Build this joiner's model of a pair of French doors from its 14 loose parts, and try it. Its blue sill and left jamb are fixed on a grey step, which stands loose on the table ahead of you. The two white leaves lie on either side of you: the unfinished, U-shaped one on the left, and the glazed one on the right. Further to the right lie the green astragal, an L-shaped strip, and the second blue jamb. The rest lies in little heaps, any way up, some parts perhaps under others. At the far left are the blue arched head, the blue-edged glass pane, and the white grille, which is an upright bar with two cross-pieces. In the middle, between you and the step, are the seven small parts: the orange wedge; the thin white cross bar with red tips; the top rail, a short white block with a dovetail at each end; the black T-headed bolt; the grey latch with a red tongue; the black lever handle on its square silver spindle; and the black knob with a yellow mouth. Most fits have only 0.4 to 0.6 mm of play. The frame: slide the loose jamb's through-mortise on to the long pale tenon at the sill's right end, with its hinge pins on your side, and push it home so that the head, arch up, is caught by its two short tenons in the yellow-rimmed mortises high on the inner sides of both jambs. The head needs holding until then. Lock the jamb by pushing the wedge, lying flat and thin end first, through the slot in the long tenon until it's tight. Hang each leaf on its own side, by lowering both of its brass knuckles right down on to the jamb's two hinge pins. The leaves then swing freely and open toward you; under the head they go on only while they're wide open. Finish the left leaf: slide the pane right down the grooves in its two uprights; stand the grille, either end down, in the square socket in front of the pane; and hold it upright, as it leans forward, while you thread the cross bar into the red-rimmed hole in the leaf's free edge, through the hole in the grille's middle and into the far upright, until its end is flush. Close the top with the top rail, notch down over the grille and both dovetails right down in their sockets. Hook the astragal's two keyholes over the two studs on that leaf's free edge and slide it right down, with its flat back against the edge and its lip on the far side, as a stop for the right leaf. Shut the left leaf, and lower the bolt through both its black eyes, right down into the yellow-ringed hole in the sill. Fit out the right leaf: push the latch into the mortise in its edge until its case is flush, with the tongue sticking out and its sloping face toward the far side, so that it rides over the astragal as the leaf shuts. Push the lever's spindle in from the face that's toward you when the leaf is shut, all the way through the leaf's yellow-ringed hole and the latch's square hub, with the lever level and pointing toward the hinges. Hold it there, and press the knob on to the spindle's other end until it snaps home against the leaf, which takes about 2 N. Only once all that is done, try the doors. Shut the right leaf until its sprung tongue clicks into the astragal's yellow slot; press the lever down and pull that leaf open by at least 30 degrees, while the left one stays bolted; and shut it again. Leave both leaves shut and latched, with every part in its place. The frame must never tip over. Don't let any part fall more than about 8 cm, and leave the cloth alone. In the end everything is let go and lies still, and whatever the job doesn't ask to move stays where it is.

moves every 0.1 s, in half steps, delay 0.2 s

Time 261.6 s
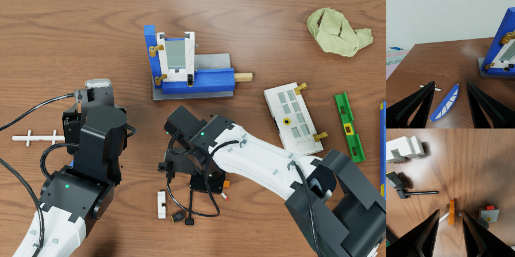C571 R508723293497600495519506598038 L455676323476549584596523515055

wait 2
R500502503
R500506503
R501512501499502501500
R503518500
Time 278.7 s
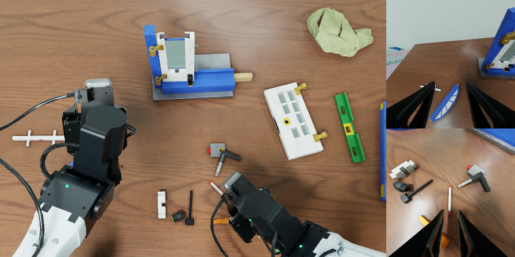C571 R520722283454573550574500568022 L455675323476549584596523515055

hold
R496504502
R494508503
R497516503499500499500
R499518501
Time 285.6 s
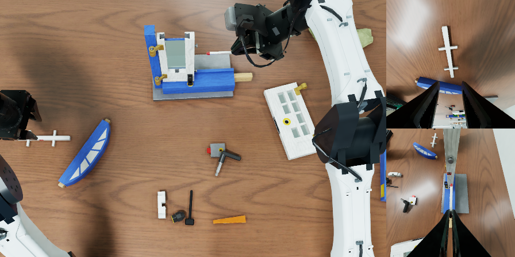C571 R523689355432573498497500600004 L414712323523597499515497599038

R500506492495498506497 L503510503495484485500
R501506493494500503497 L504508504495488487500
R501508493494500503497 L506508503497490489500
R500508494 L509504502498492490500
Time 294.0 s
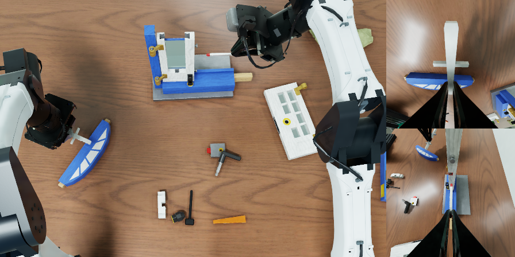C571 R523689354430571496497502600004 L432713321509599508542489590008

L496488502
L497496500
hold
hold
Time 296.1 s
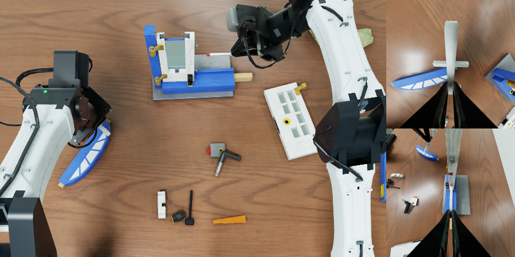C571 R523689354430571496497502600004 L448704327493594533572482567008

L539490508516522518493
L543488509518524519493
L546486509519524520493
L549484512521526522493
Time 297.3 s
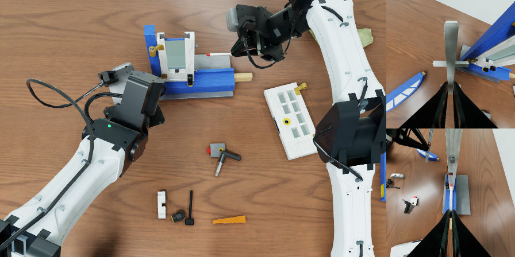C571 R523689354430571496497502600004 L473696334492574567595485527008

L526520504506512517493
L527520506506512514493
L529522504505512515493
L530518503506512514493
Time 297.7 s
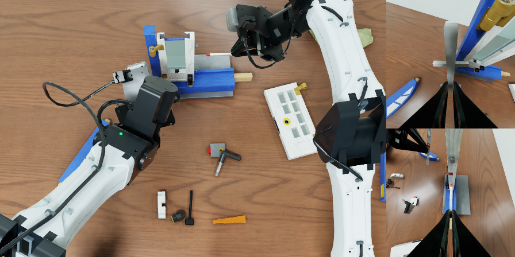C571 R523689354430571496497502600004 L479694335494566575597488519008

L531516504508512512493
L531516504509512514493
L533516505509512514493
L531518507509512514493
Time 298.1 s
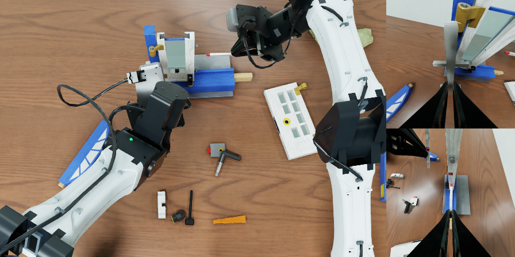C571 R523689354430571496497502600004 L485692337498559581599490510008

L530518508509510514493
L525522512509510514493
L520522513509510514493
L516520515509510514493
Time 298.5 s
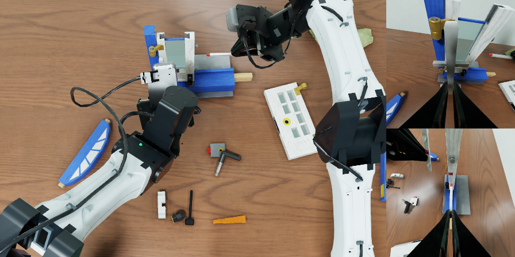C571 R523689354430571496497502600004 L490690339501551586600491504008

L516516515511510512493
L516512518512510514493
L514514518512510514493
L515514516511510512493
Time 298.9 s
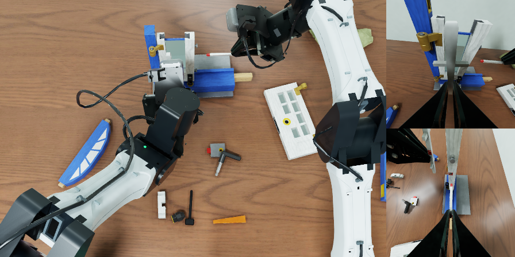C571 R523689354430571496497502600004 L493688342504542591600493499008

L515514516509512514493
L515520513505510513493
L515526511503510511493
L513532506498508509493
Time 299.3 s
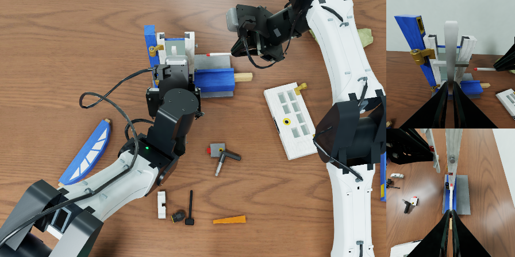C571 R523689354430571496497502600004 L495685345507531595600496494008

L509534502495508509493
L508532500493506505493
L508530500493506505493
L508530500494506503493
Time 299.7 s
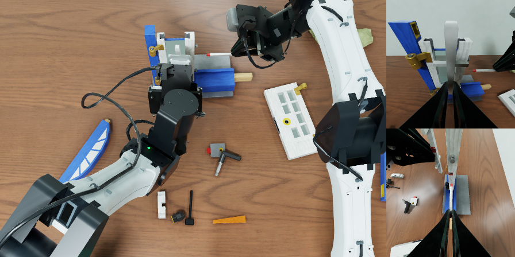C571 R523689354430571496497502600004 L496685346508529595600500492008

L508528500493504502493
L508524500493504502493
L506514500
L501506501
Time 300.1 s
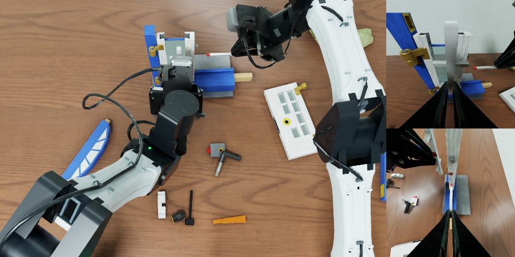C571 R523689354430571496497502600004 L496687346509530595600500491008

L501502501
hold
hold
hold
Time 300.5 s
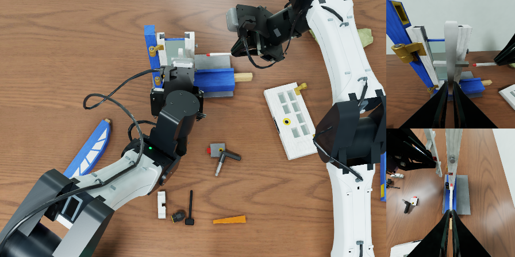C571 R523689354430571496497502600004 L497688346510532594599501489008

hold
L500496503
L500496503
L501496501
L501496501
L501496501
L501496501
L501496501
L501496501
L501496501
L501496501
L500496503
L498496509
L496498513
L496498513
L492500515
L490498518501496501493
L489498515
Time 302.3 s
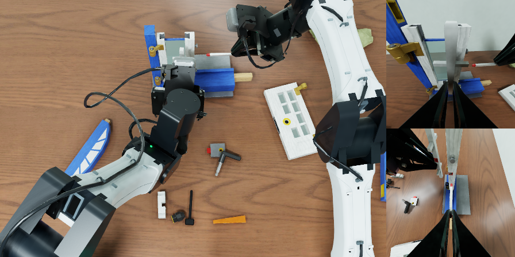C571 R523689354430571496497502600004 L498689347510532594599500489008

L491498510
L489496506
L490496508
L490496508
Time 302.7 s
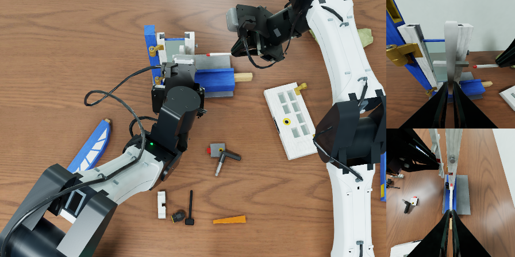C571 R523689354430571496497502600004 L498689348510532594599500489008

L492496506
L494498503
hold
hold
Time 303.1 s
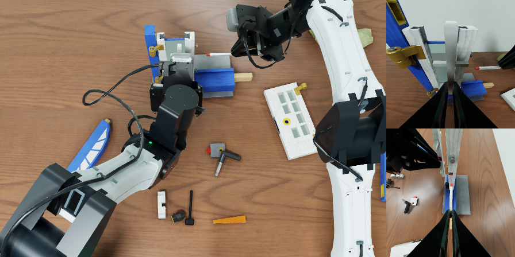C571 R523689354430571496497502600004 L496689348509532594600500490008

hold
L497500506
L493498510
L495500509
L496498510
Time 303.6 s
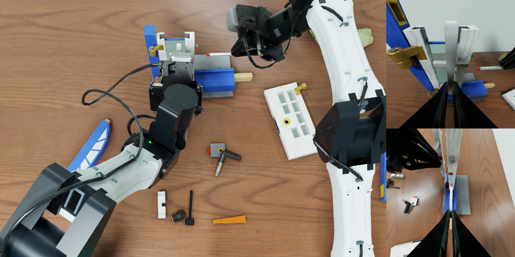C571 R523689354430571496497502600004 L496689349509532594600501491008

L499500510
L499498507
hold
L504498501
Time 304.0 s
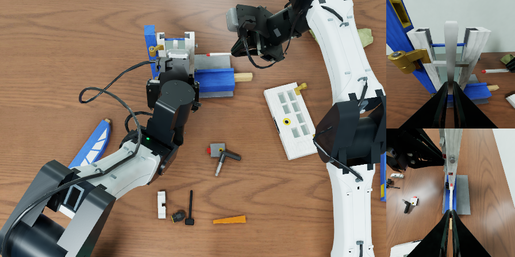C571 R523689354430571496497502600004 L494689351507532594600501492008

L504498501
L503498500
hold
hold
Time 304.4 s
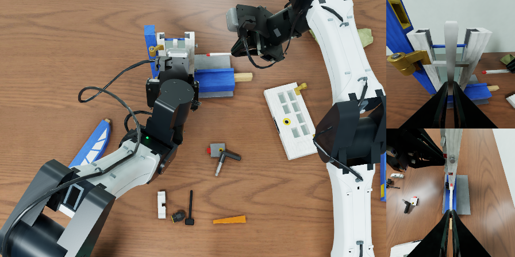C571 R523689354430571496497502600004 L494688351508532594600501491008

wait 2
L499500501
L497500503
L496500507
L496500510
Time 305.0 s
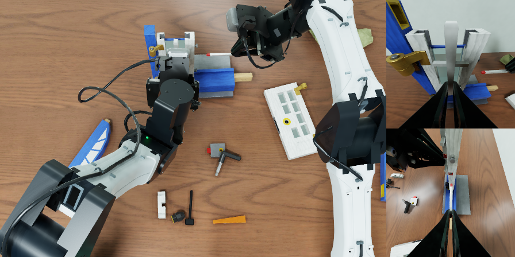C571 R523689354430571496497502600004 L495688351509532594600501491008

L498500511503502500493
L499500510
L499502507
L497504506
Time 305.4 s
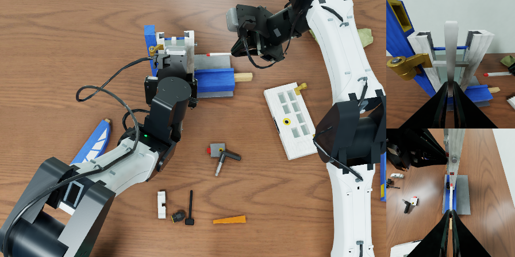C571 R523689354430571496497502600004 L494688352509531595600500491008

L499502504
L499500504
hold
hold
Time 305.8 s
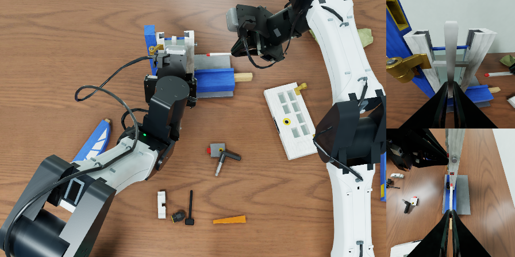C571 R523689354430571496497502600004 L494689353510531595599501489008

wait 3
L504500498
L508500494
L510500492499498499493
L512502492
L510500492
L508502491500496500493
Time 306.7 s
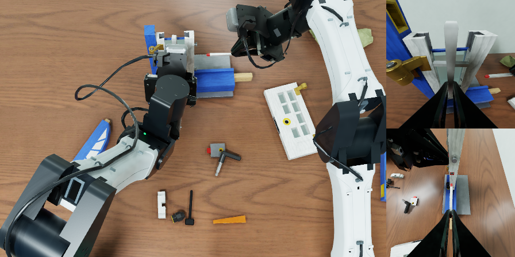C571 R523689354430571496497502600004 L494688354510531595599501489008

L505504491
L502504491499494499493
L500504494499492499493
L496502496499492499493
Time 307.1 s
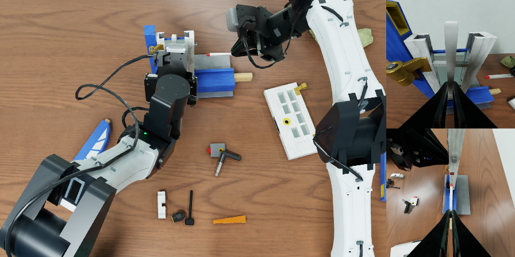C571 R523689354430571496497502600004 L494688354509530595600501490008

L494504497500492500493
L493504499500492500493
L496504499500494500493
L496502499500494500493
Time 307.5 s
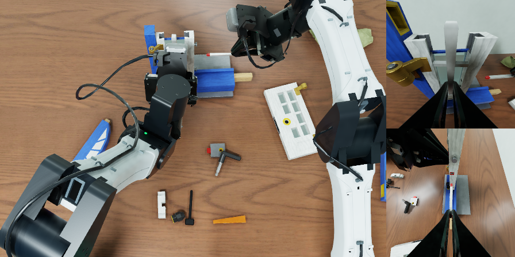C571 R523689354430571496497502600004 L494688354509530595600501491008

L496502499500494500493
L497502500
L496502499
L496502499
L497502497
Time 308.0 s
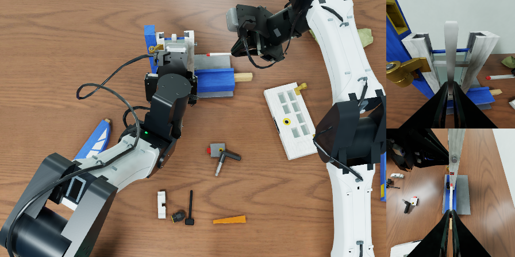C571 R523689354430571496497502600004 L494688354508531595600501491008

L497502497
L497502497
L496502499
L496502499
hold
L497502497
